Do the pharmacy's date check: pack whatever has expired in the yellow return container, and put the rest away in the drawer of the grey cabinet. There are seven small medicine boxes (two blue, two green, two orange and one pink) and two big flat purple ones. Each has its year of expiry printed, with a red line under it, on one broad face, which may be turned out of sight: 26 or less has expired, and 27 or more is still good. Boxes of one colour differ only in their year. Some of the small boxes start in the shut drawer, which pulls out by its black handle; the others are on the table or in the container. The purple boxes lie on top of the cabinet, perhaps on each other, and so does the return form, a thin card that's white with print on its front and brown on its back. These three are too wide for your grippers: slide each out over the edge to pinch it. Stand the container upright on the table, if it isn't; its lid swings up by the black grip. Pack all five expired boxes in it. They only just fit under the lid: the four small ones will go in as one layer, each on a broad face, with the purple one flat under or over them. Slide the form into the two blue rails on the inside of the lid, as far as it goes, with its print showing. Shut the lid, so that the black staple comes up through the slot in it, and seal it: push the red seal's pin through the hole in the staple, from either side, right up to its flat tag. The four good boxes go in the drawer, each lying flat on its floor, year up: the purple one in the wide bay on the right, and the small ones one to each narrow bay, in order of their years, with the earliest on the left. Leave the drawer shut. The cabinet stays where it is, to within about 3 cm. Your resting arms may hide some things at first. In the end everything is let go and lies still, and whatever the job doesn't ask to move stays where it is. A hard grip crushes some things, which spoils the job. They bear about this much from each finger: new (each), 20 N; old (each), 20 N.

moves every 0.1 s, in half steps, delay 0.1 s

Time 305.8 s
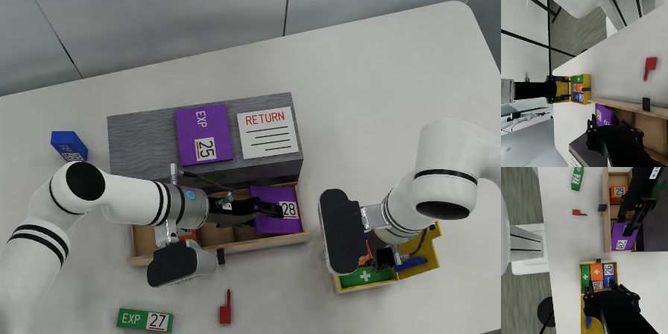C570 R542706290498600500484500599046e595614280 L506708302570571510430571490042e436625249

L455464500501500506500
L456472498500500510500
L456484498499500516500
L453494500498500524500
L455504502499500530506
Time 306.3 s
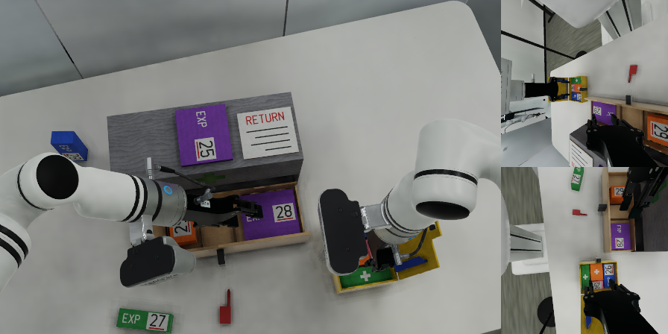C570 R542706290498600500484500599046e595614280 L496702301564577508424564488042e428618248

L455512502498500534506
L453518502498502536513
L455518502498504536511e524478523
L457520501496502534507e531484522
L460522497496502534500
